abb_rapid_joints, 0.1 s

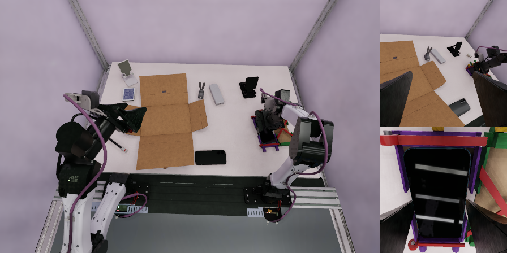R joints -8 99 58 -31 -6 -16, 328 -344 20, 33 6 -94, 17 -99 0, 72. L joints -5 27 62 -31 21 -24, 174 216 408, 90 -43 7, -42 -83 37, 87. Camera -187 29 930, 49 1 -87, 3 -100 0
T_ROB_R: MoveAbsJ [-7.9,98.6,58.4,-31.4,-5.8,-16.2], vmax, fine, tool0;
T_ROB_R: g_MoveTo 72.4;
T_ROB_L: MoveAbsJ [-4.8,26.9,62.2,-30.8,20.8,-24.1], vmax, fine, tool0;
T_ROB_L: g_MoveTo 87.0;

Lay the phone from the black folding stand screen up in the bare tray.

T_ROB_R: MoveAbsJ [-7.7,97.9,57.8,-31.4,-5.0,-15.7], vmax, fine, tool0;
T_ROB_R: g_MoveTo 31.1;
